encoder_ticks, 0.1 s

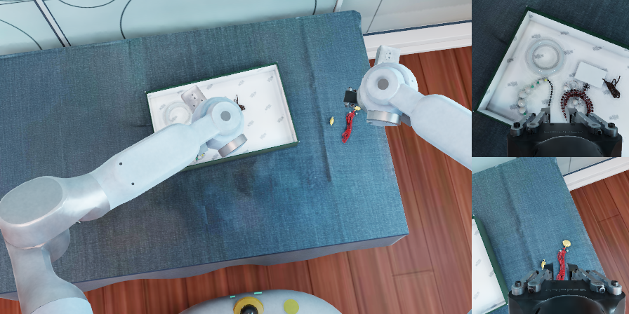R joints 11 35 -58 91 140 -25 63, 544 -311 128, 27 -7 -96, -34 -94 -3, 20. L joints -9 -73 63 -75 -145 -4 -73, 542 33 57, 25 8 -97, 46 -89 4, 24. Camera 133 25 1274, 28 -4 -96, -14 -99 0
2171,2441,1389,3085,3644,1761,2763,20,1949,1217,2766,1195,398,2005,1222,24

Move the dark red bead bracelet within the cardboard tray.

2171,2441,1389,3085,3644,1761,2763,20,1955,1200,2757,1218,390,1988,1218,25
